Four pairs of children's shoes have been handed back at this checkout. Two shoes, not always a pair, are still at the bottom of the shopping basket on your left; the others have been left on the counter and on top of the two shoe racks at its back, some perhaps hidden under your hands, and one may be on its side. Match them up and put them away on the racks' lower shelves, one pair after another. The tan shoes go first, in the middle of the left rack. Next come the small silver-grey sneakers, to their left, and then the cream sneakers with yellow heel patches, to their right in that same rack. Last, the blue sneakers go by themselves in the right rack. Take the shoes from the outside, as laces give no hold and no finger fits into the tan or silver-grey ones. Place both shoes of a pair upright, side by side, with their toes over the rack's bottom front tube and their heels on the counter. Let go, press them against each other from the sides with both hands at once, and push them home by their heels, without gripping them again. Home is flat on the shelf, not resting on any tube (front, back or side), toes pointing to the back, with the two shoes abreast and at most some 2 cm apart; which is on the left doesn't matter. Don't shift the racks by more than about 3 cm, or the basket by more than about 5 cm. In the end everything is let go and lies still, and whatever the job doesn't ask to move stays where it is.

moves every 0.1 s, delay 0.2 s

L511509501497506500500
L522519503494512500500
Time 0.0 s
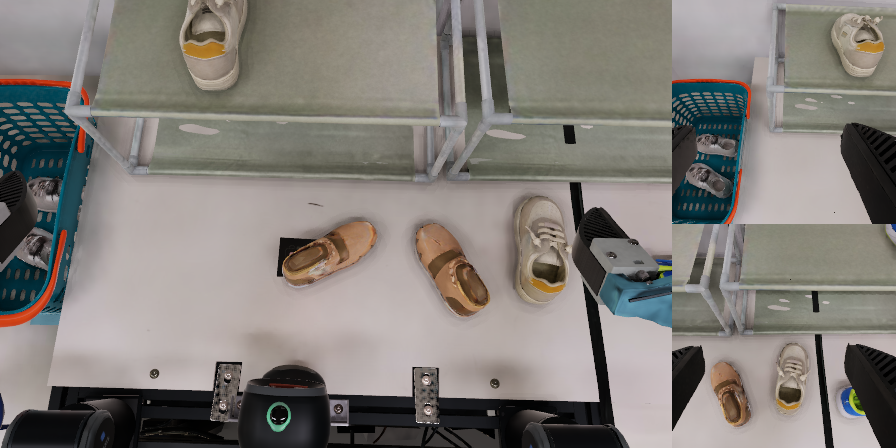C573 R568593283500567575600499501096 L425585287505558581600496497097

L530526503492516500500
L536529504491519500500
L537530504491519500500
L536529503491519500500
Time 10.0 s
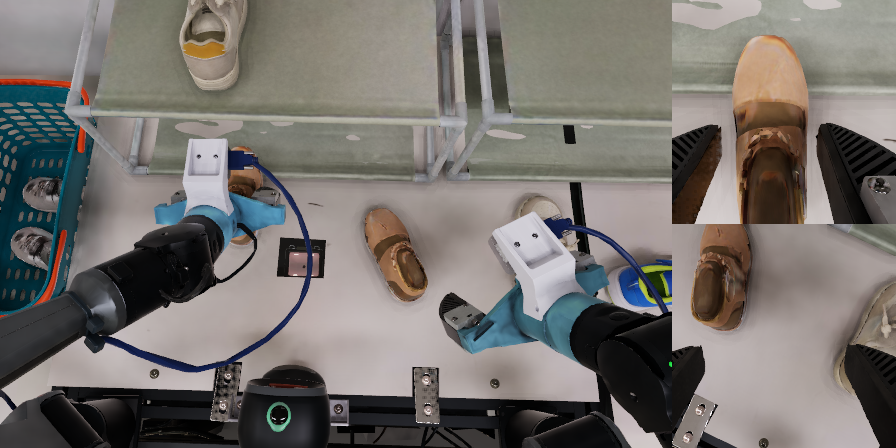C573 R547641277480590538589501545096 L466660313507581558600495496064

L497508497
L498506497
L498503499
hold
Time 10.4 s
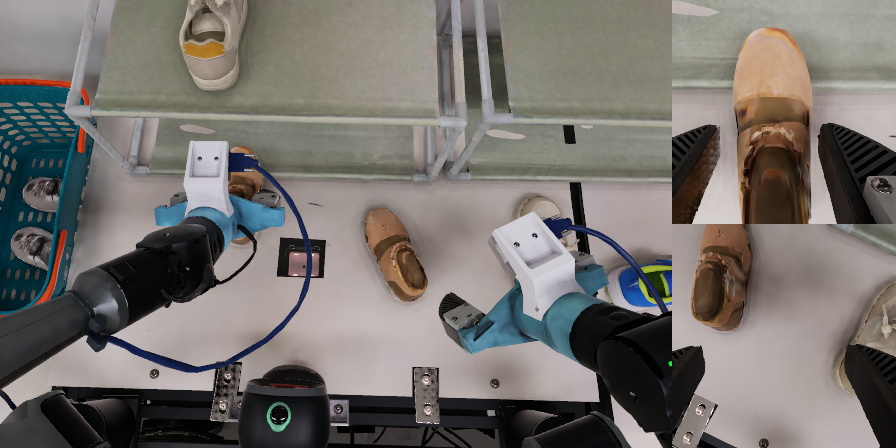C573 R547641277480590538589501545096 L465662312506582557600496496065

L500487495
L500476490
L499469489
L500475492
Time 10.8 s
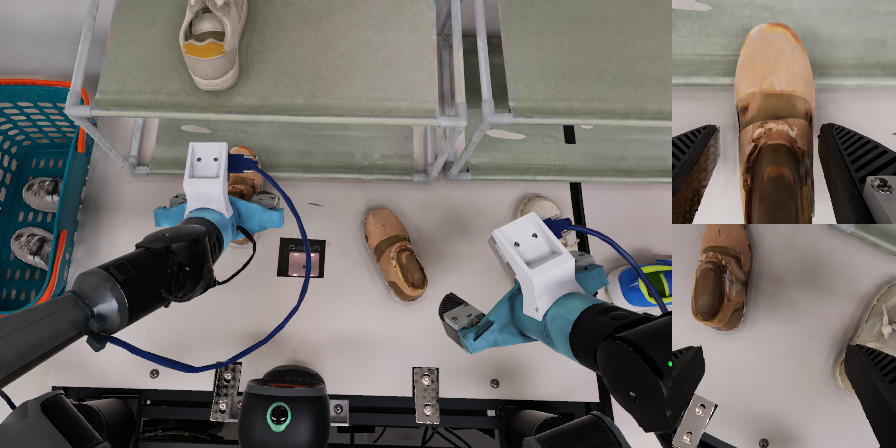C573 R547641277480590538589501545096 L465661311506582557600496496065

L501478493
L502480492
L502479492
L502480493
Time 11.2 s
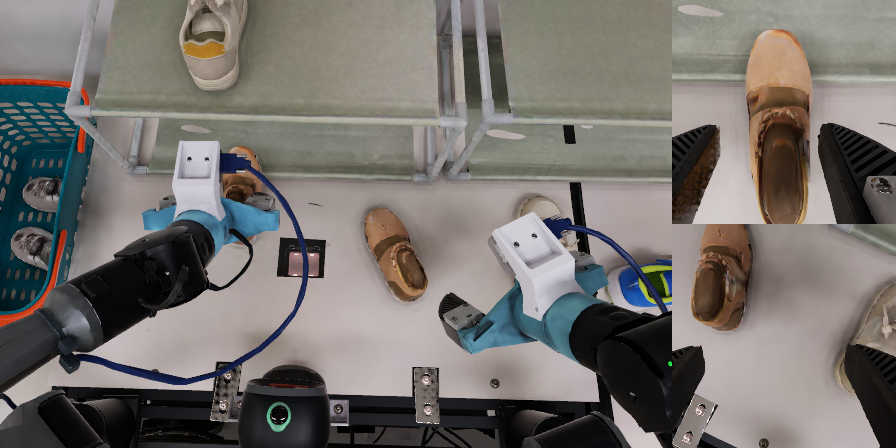C573 R547641277480590538589501545096 L464655308505582557600496496065

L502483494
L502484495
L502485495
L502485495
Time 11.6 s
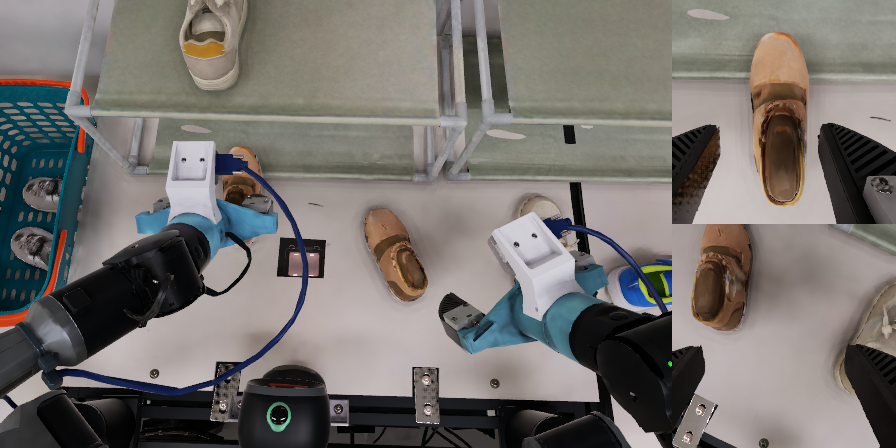C573 R547641277480590538589501545096 L464651306505582557600496496065

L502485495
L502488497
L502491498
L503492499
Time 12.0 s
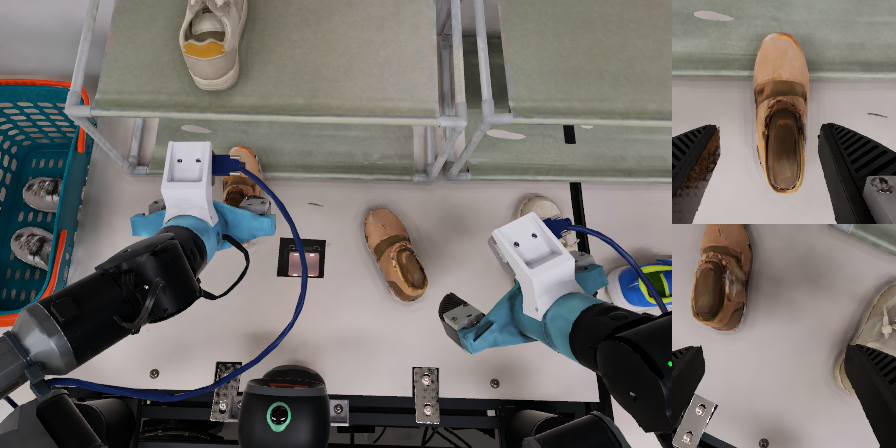C573 R547642277480590538589501545096 L464648305504582557600497497065

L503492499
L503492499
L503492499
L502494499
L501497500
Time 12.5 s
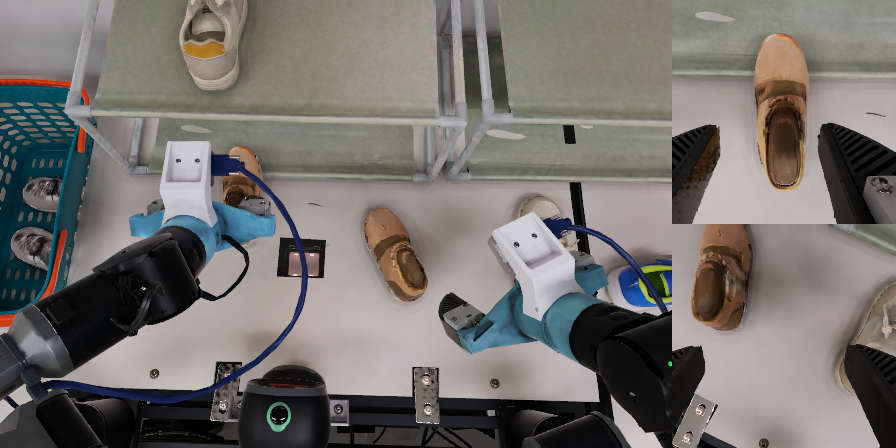C573 R547642277480590538589501545096 L464647305504582557600497497065

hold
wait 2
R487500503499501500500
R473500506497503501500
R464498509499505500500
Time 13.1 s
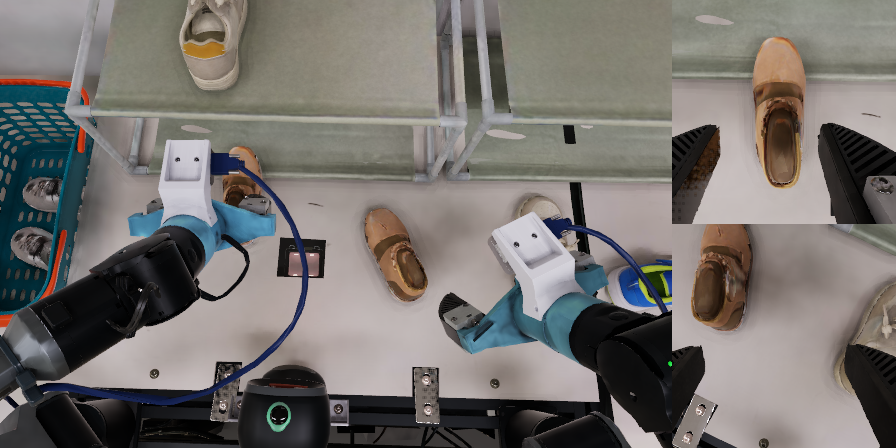C573 R547642276479591537589502545096 L464646305505582557600496497065

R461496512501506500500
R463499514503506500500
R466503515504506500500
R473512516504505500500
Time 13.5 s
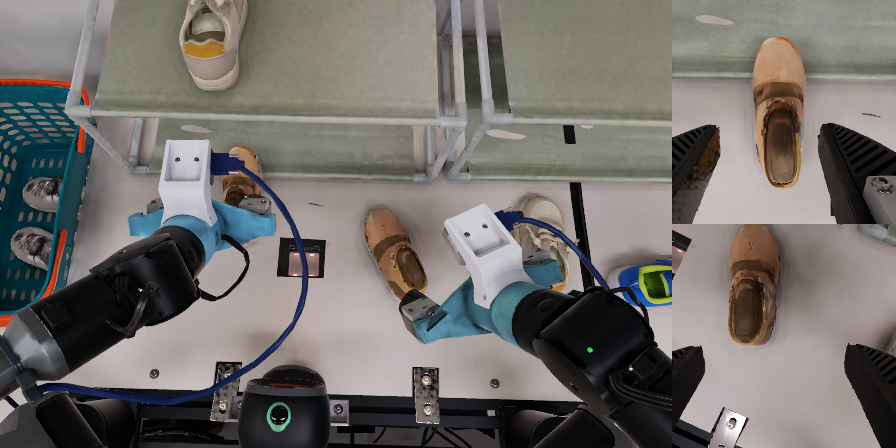C573 R535643278481592534591503542096 L464646305505582557600496497065

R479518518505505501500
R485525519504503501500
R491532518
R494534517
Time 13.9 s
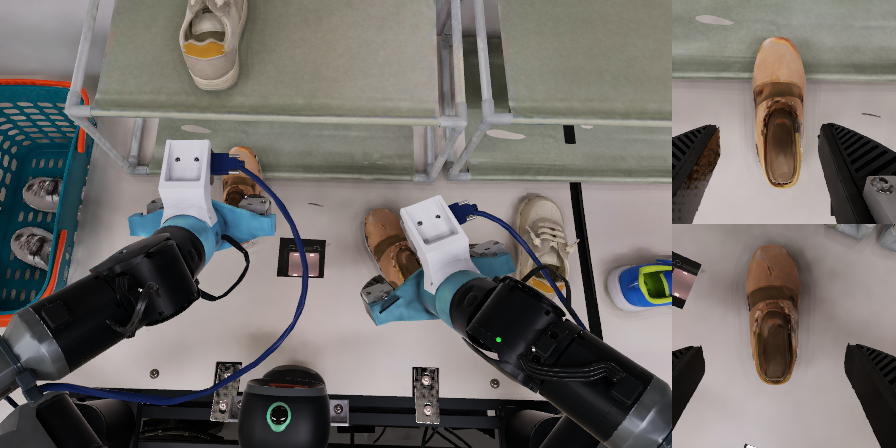C573 R526649283484591538593501537096 L464646305505582557600496497065

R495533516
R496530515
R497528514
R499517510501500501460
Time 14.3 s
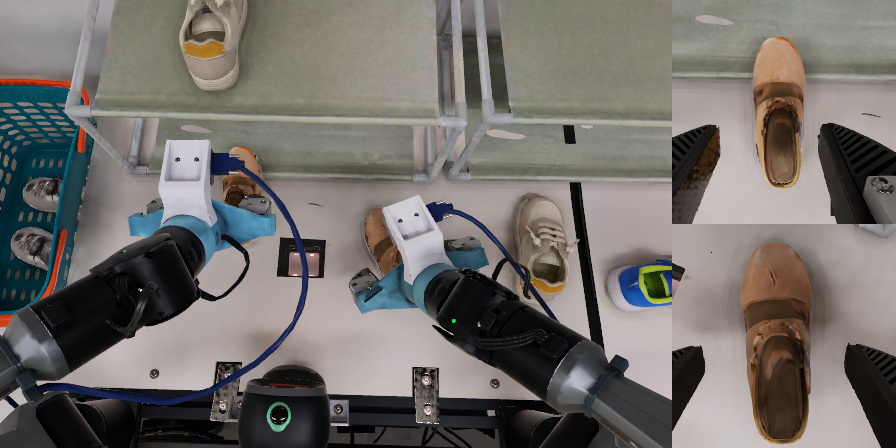C573 R523661287484591538593501538096 L464646305505582557600496497065

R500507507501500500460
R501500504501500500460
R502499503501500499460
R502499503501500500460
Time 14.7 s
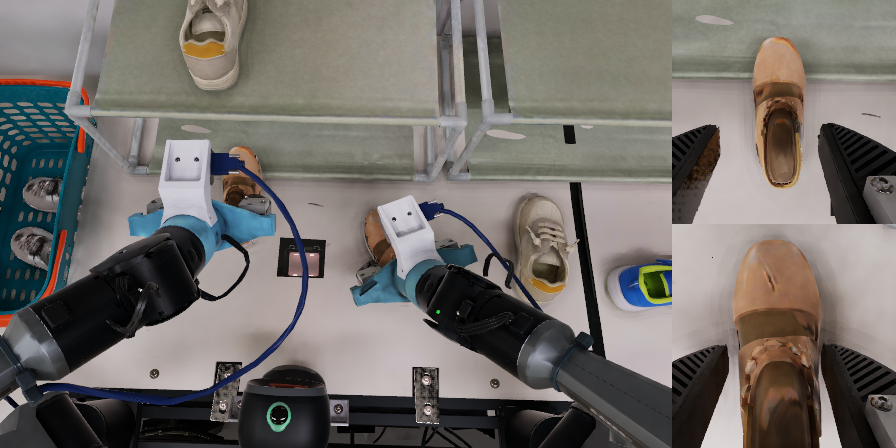C573 R523667290483591538593501537058 L464646305505582557600496497065

R501498502501500500460
R501498502501500500460
R501487502
R501476503
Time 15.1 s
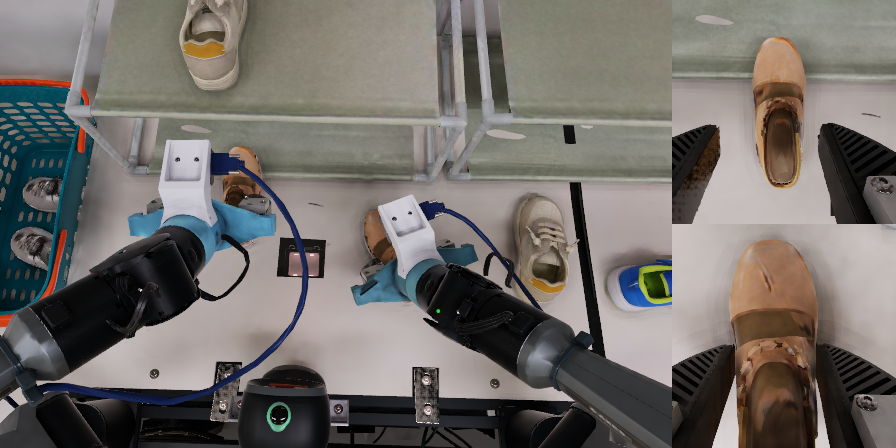C573 R523667290483591539593501537053 L464646305505582557600496497065

R501466502
R499460502
R498471501
R499482500
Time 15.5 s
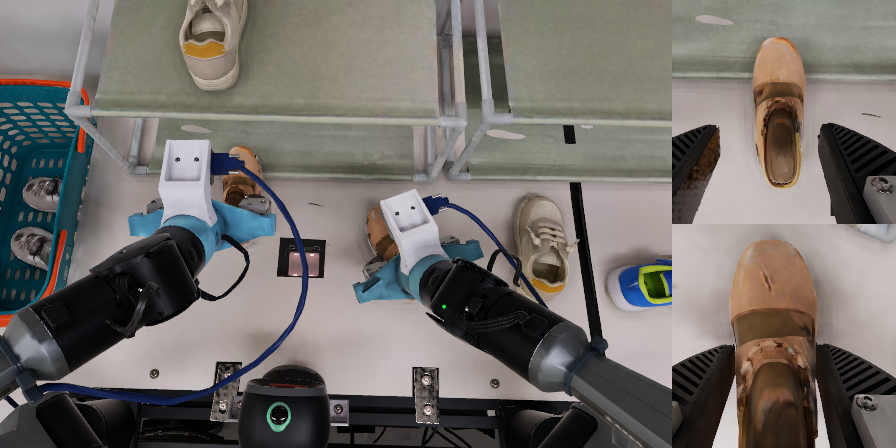C573 R524661290485591538593500537053 L464646305505582557600496497065

R499490500
R498492500
R498492501
R497491501
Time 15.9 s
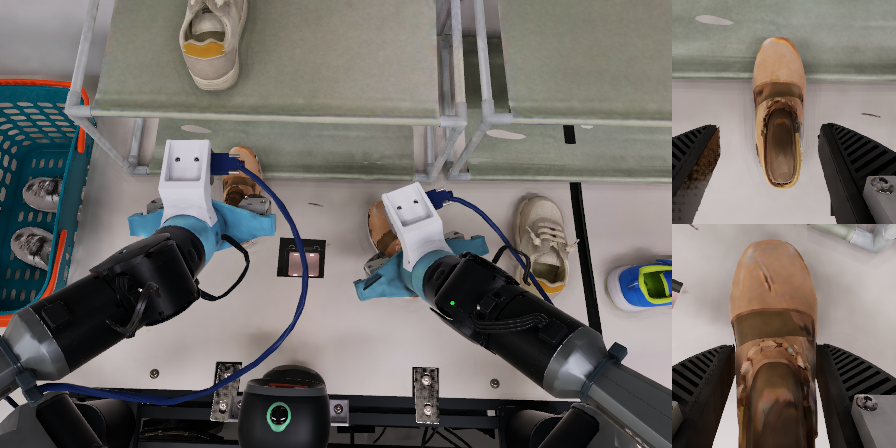C573 R524658290485591538593500537053 L464646305505582557600496497065

R498493501
R498496501
R499498500
hold
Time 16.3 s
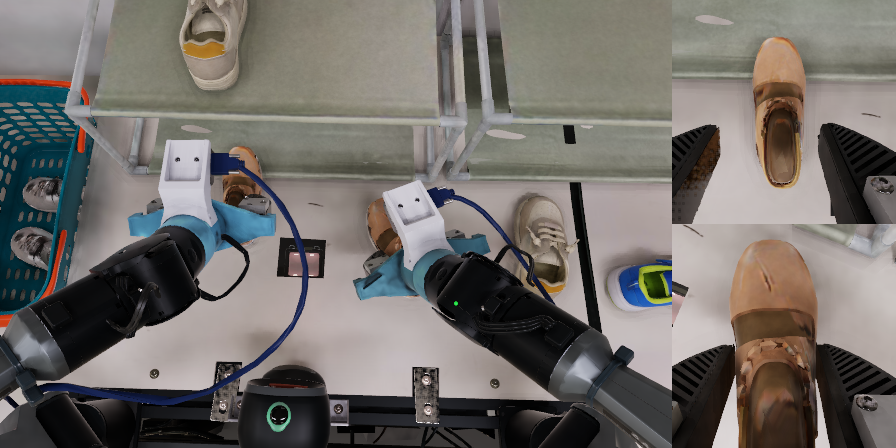C573 R523656290484591539593501537053 L464646305505582557600496497065

hold
hold
hold
L498490497499496495460
L496480495498492489460
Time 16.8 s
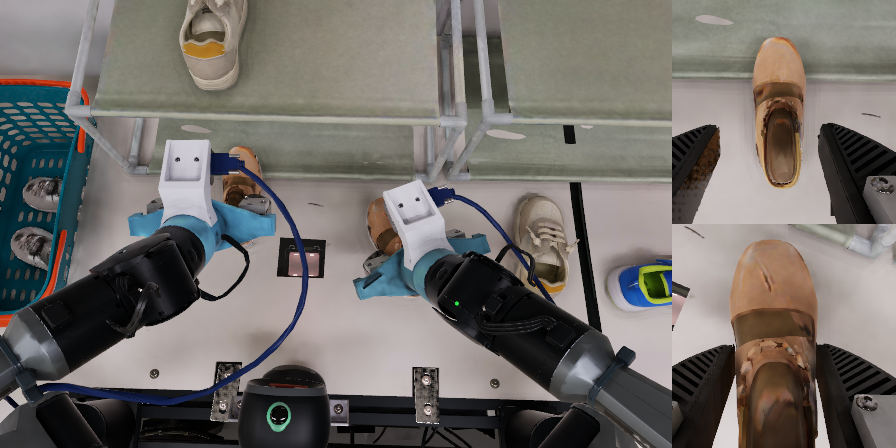C573 R523656290484591539593501537053 L464646305505582557600496497065

L490481491496488486460
L484487488494485486467
L479500484491484489479
L476509482488483491500
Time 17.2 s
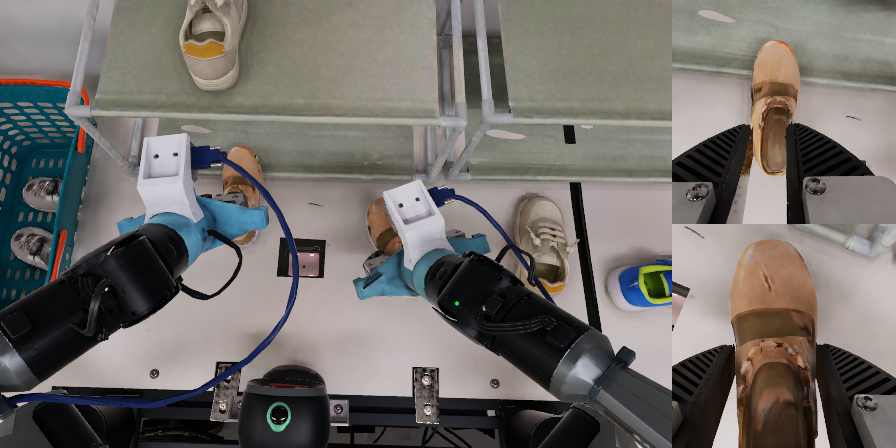C573 R523656290484591539593501537053 L464641303510582556599485505012

R487499505500503500490 L475518480486483494500
R474498509500507501490 L475525477485483495500
R465498512501511502490 L477528477484483495500
R464500513502512502490 L478529478484483495500
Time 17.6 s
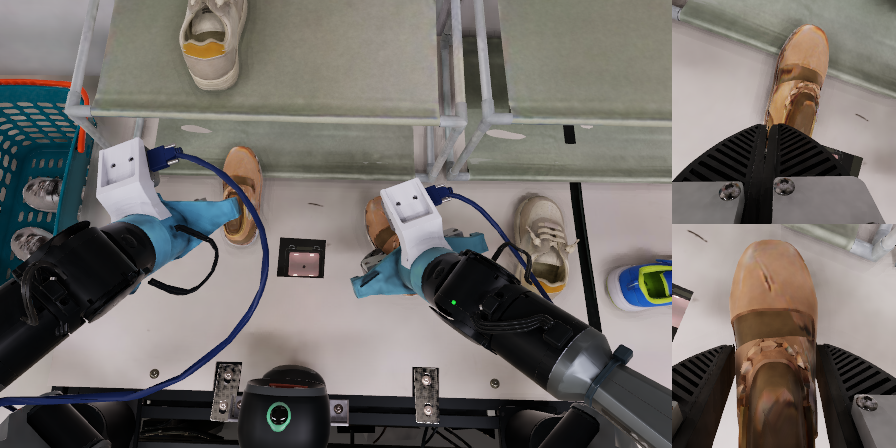C573 R521655291484590539594501535053 L457642298509588547594476526000

R465502513503513502490 L481528481485483495500
R465502513503513502490 L484529483485483495500
R465502513504514503490 L488530488485482495500
R466502513504514503490 L491530492485481494500
